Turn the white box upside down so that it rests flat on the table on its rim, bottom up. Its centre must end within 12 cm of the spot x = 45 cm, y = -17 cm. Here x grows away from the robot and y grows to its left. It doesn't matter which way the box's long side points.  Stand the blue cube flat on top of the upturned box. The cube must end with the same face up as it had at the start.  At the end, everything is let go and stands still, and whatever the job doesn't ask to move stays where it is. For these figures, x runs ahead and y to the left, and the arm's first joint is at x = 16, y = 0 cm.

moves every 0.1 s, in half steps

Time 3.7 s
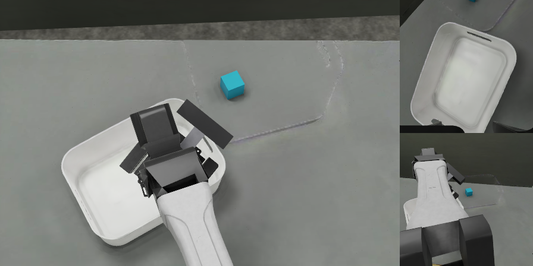C563 R481723338497589546575532443074

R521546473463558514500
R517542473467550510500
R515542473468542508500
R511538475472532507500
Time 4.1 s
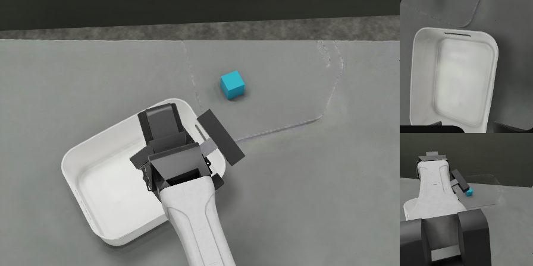C563 R483725338500592539560531426074

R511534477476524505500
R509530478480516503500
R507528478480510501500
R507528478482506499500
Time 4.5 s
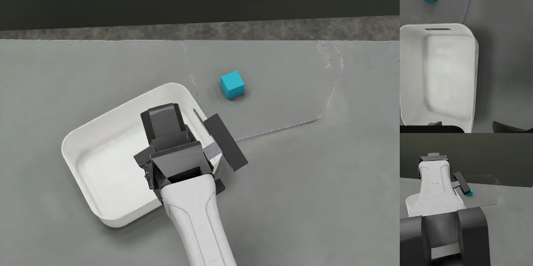C563 R483726338501593536553530421074

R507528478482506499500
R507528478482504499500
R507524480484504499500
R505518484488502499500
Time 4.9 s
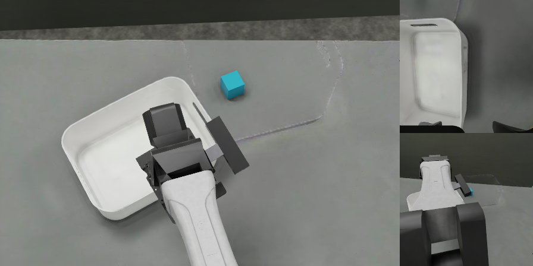C563 R484728336502595531551525418074

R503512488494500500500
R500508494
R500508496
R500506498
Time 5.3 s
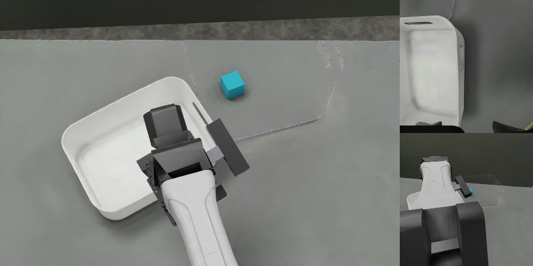C563 R484729335502596529551524417074

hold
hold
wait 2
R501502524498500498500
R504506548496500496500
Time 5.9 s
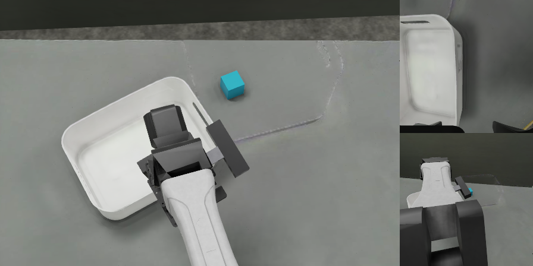C563 R484731335503597526551521416074

R505520570485504489500
R506522586479504485500
R505542570485502485493
R508566544489502487493
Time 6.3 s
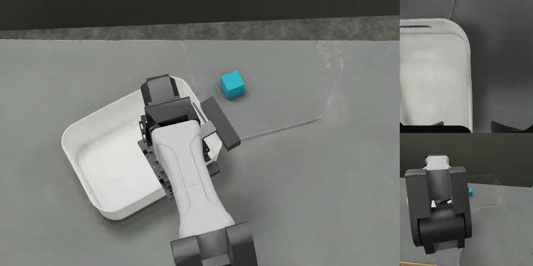C563 R483739346508599513550507413066

R513570517496500490490
R511570519504500492495
R509560520508500494490
R507546528510500494500
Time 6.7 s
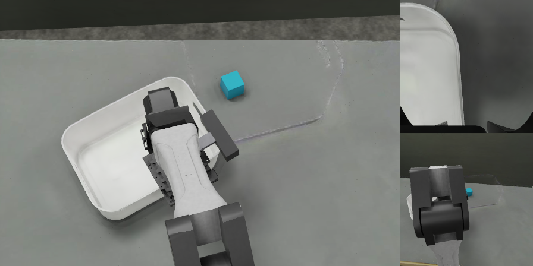C563 R484750344510599507550501413053

R504524534512500497500
R504510532512500497500
R507502526512500497500
R507502520510500494500
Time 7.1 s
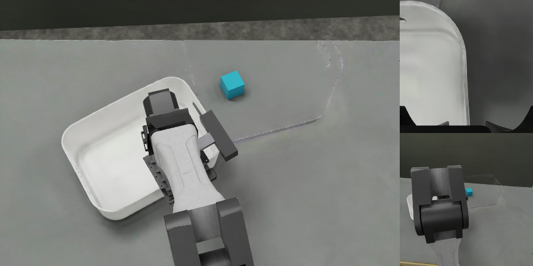C563 R484752346510599509550503413053

R509502518508500494500
R507498518508500494500
R505498514506500496500
R504498510
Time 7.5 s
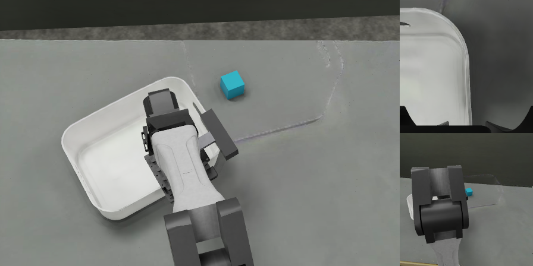C563 R485752348511599512549505413053

R502498508
R502498504
hold
hold
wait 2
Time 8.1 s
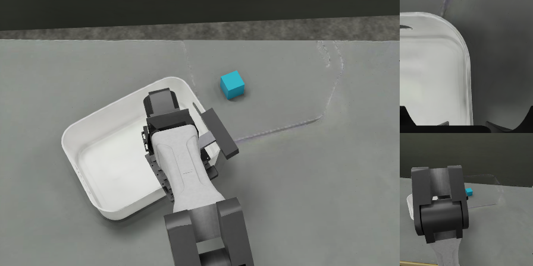C563 R485752348512598512549505413053

R498498502500498500460
R498498502500498500460
R498498502500500500462
R498498502500500500483
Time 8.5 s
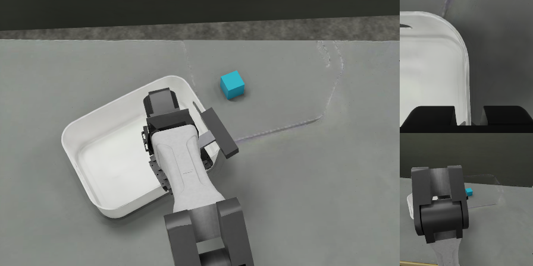C563 R485752348512598513550505413005

hold
hold
hold
R508484498498494500496
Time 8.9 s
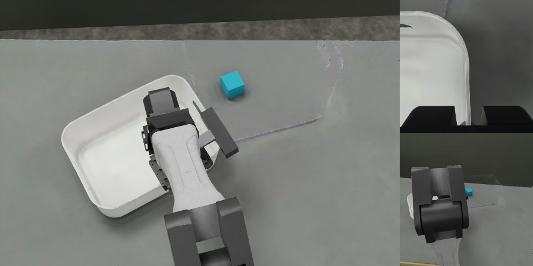C563 R485752349512598513550506414004

R514468497496490498496
R532442496492476496497
R547424488488466493497
R563422485485454489497
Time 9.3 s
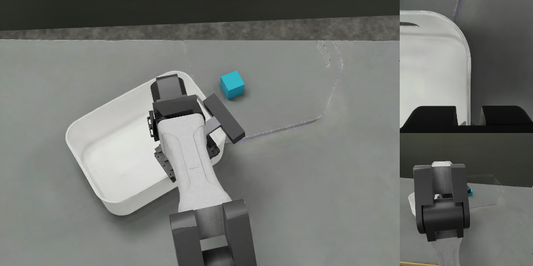C563 R490745350513598511558502419003

R567426485483444489497
R565440483481438485497
R565452479479434483497
R563454477479434479498
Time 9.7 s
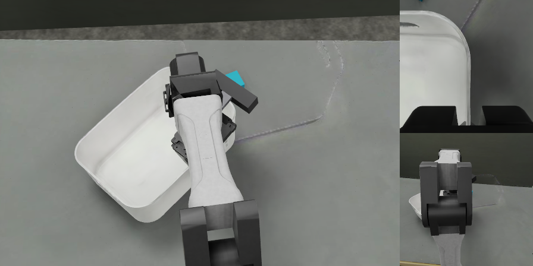C563 R500736350518598508577491437003

R561452481481434479498
R561448487483436475497
R561448491485436473498
R558448493485438469498
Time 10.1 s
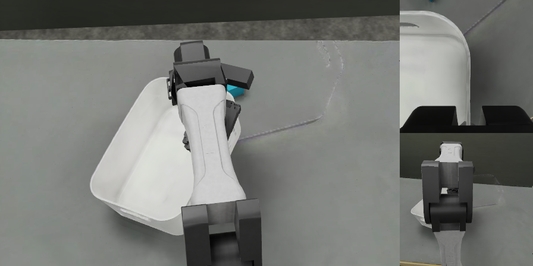C563 R507731349526596507590479461003

R558448493486440467498
R554448497488440463497
R550448500490440461498
R542450502494448466498
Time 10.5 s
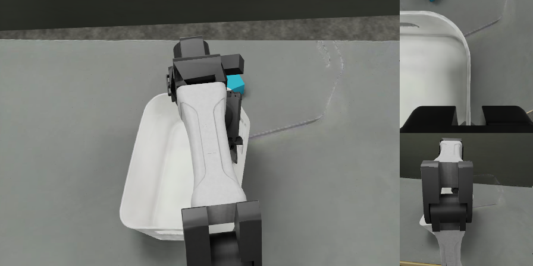C563 R517726349540591510591461491003

R532450506497456470497
R518458505503468480498
R510464504507480486498
R502470502508488492498
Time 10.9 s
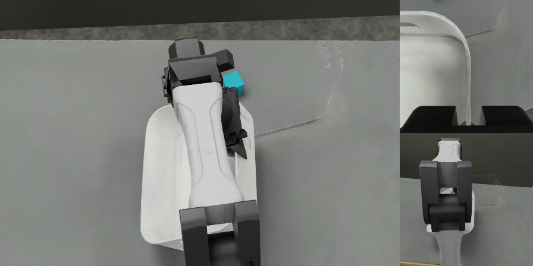C563 R520724350547587512588452505003

R500472500510492496498
R496472498510492498498
R496474498510494498498
R496476496508494498498
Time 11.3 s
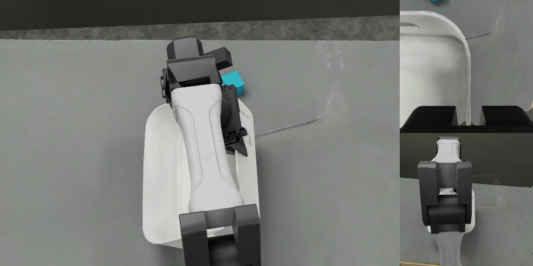C563 R520722350547587516587451506003

R498486496506496498497
R500498496
R502506498
R500508500
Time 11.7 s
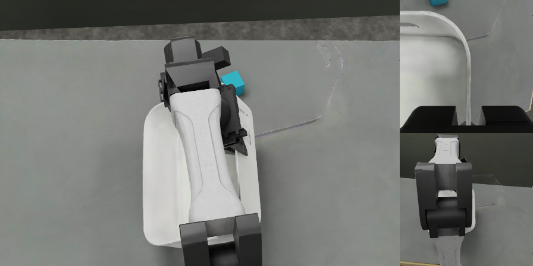C563 R520720349548586518587451506003

R500504502
R500504502
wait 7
R506496502498494494498
R512490507499486486498
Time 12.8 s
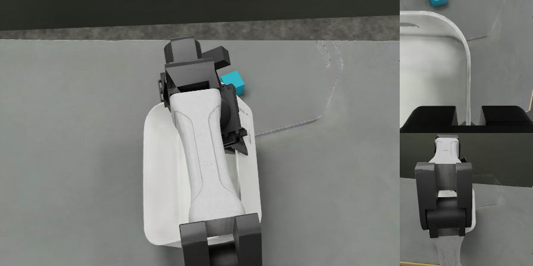C563 R520720350549585519586450507003

R521478513501472474498
R525468519506460464498
R527456525512454459498
R528442533518450455497
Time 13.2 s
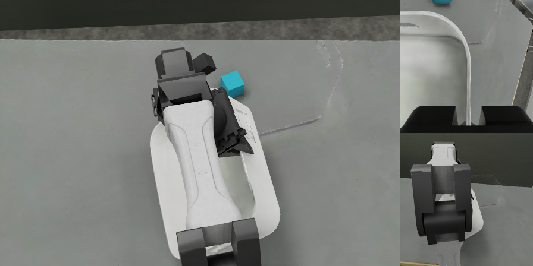C563 R523720350556578527575438523003

R526438543524452453498
R524440551528452451498
R515446557532454452498
R509446561534454452498
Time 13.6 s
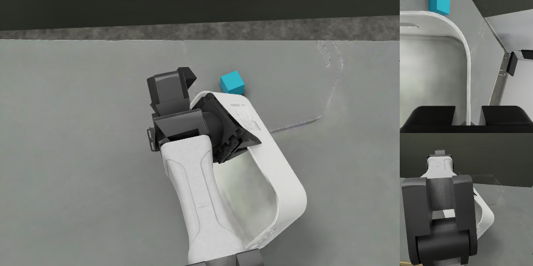C563 R526718353561563548552422535003

R501444564540456452497
R495440568546458454498
R485444569548458454497
R477448569550460456498
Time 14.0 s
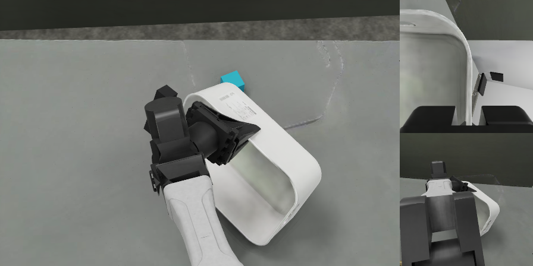C563 R526718359559544568530410532003

R465456566552458458498
R455460562554458461497
R447464557552458466497
R441464557550460470497
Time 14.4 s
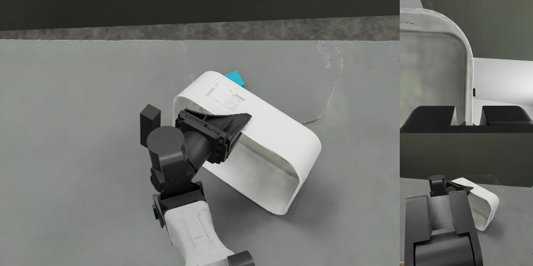C563 R522718366551514585505401514004

R442464547543464476497
R444470537537466478497
R459484524527474485497
R471496517518480491497
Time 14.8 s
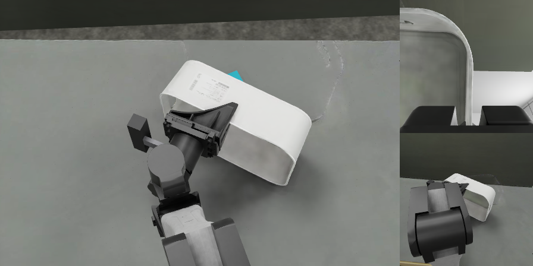C563 R517717371541497591496400499004

R479508513510486494497
R481520511506488494497
R483520511502490496497
R484520509500490496497
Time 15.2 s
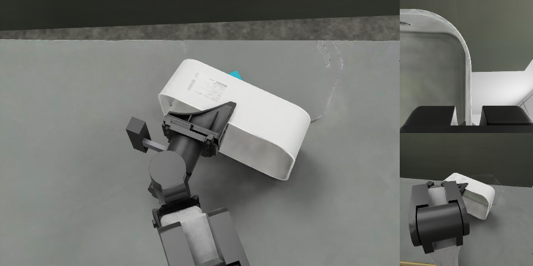C563 R517717371540492591495400493004

R485520511496490496497
R485520511496490496497
R485522511494490496497
R485520511494490498497
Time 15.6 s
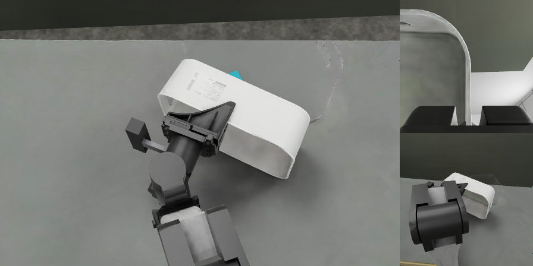C563 R516716371540491591494400492004

R488520509494490498497
R490520508494492498497
R492520506494494498497
R494520506492496498497
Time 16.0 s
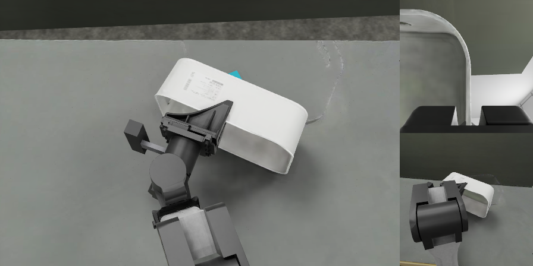C563 R515717372537489592494401491003

R496520504492498500497
R498520504492498500497
R498518502492498500497
R490528492490500500498
R485538479486500501498
R476546465484500503498
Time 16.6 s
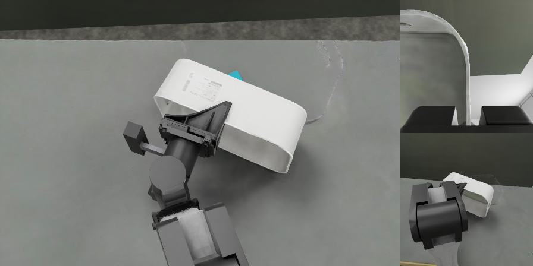C563 R515717371536489593494401490003

R470552454480500505498
R465556446476500505514
R467560440474502507500
R469558434474506509500
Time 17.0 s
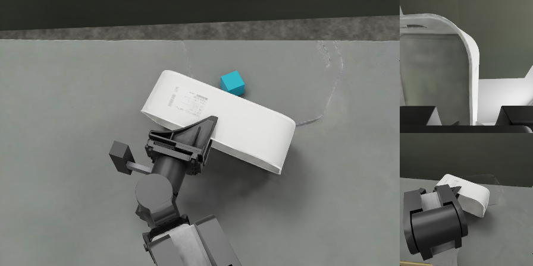C563 R508719363533493594497400494020

R473544431476508509487
R475550433474508507500
R481550433476508505500
R481558433480508509509
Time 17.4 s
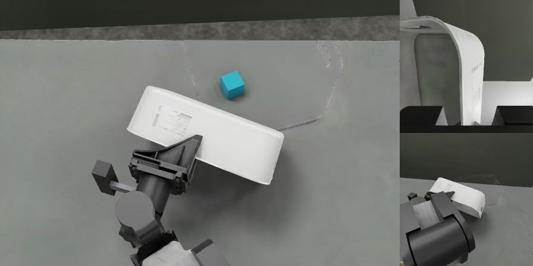C563 R501721355531499595498400500017

R487568433482510509508
R491578437482510507513
R499572444486514503505
R504562454492514504514
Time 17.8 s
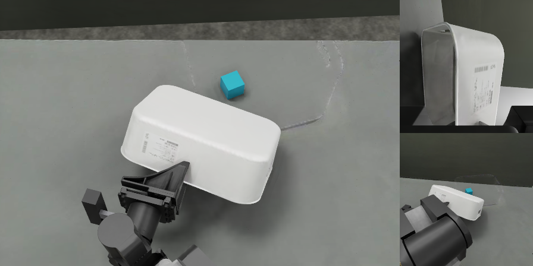C563 R495734346528511595498401512035

R508542462502516508510
R509524470508516510520
R507510478513516515513
R505504480517516517520
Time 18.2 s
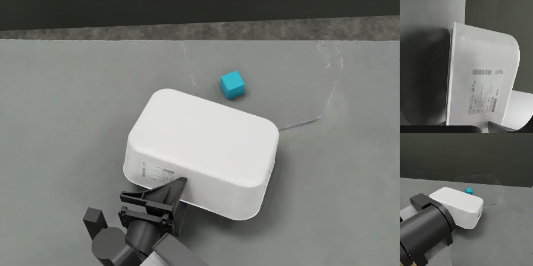C563 R495745341529517594494402520061

R501500480521516519511
R499506480521514519512
R497506478523516519500
R497502480523516519500
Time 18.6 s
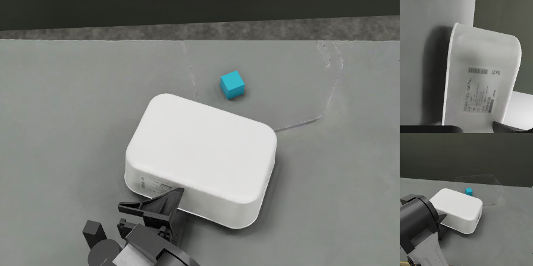C563 R494752338529517594493402520073

R497498482525516521500
R496494490519512521500
R494496498509508520500
R490502506497502522500
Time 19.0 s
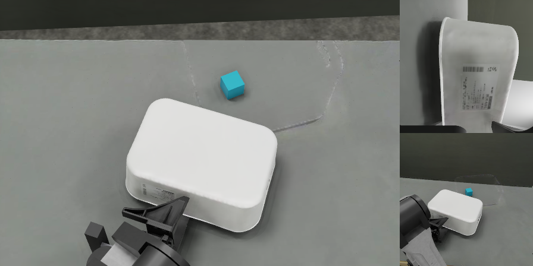C563 R495752335535513593499401514072

R488506507489500521500
R486508509483500521500
R486508509479502521500
R482504503481504521500
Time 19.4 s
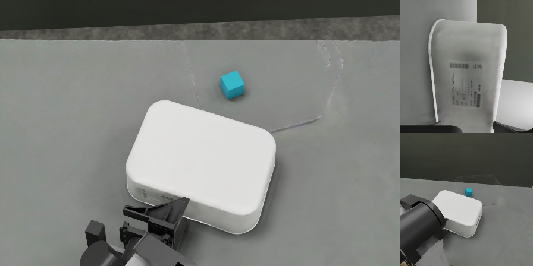C563 R495754334533524591506403524075

R480502497481502521500
R475480489479500523500
R473458481477500523500
R475426481473500527500
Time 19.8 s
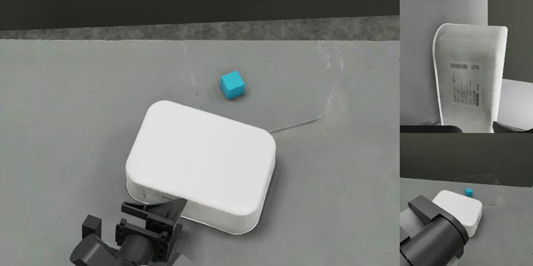C563 R492753332531539587514408536075

R481396485473502525500
R492414492483504519500
R500444492492504510500
R508476492496504502500
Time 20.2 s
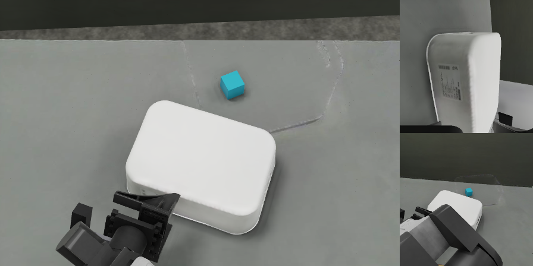C563 R490744330527551582520414547075

R506478500
R498470510510506508500
R491466516513506511500
R489466515513504511500
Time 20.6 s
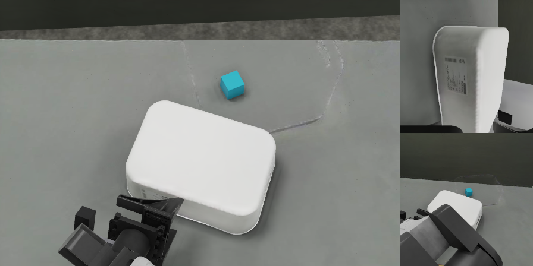C563 R491744328528553580519415550075

R491468516513504511500
R495474512512504509500
R500482508508504504500
R500490506506502502500
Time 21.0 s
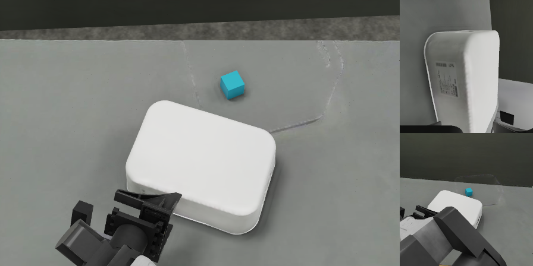C563 R490741330527551582523414546075

R500494504
R500498504
hold
hold
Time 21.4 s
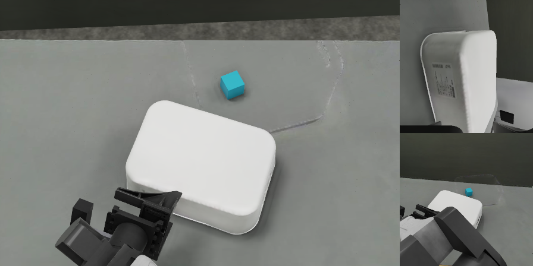C563 R490740330527550582524414544075

hold
hold
hold
R502502498
